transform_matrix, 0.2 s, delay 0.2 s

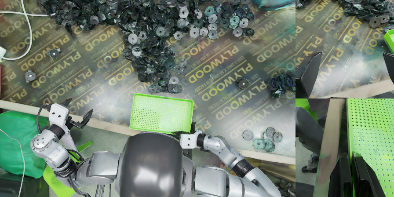R 90 -63 56, 6 83 -55, 100 -1 9, 3. L 154 282 190, 75 -31 -59, -34 -94 5, 82. Camera 144 13 851, 10 6 -99, 12 -99 -5
right matrix: -0.073 0.996 0.060 0.090 0.557 -0.009 0.831 -0.063 0.827 0.094 -0.554 0.056; gripper: 0.003
left matrix: 0.566 -0.342 0.750 0.154 -0.161 -0.938 -0.306 0.282 0.808 0.053 -0.586 0.190; gripper: 0.082

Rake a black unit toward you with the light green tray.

right matrix: -0.077 0.996 0.054 0.084 0.621 0.006 0.783 -0.057 0.780 0.094 -0.619 0.050; gripper: 0.000
left matrix: 0.566 -0.342 0.750 0.154 -0.162 -0.938 -0.306 0.282 0.808 0.052 -0.586 0.190
